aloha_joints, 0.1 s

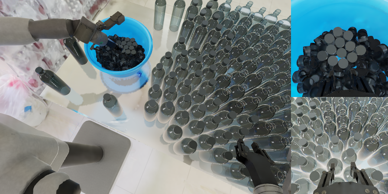R joints 68 122 -72 -82 70 28 54, 309 -654 295, 77 11 -63, 14 -99 0, 35. L joints -88 7 94 -64 -135 39 54, 583 -44 105, 47 -14 -87, -30 -95 -1, 37. Camera 164 -384 788, 31 14 -94, 40 -92 0
[-1.532, 0.125, 1.649, -1.112, -2.363, 0.674, 0.950, 0.51, 1.190, 2.132, -1.252, -1.428, 1.224, 0.484, 0.946, 0.48]

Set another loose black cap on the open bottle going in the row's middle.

[-1.471, 0.062, 1.577, -1.034, -2.385, 0.639, 1.057, 0.49, 1.241, 2.157, -1.334, -1.365, 1.289, 0.502, 0.814, 0.48]
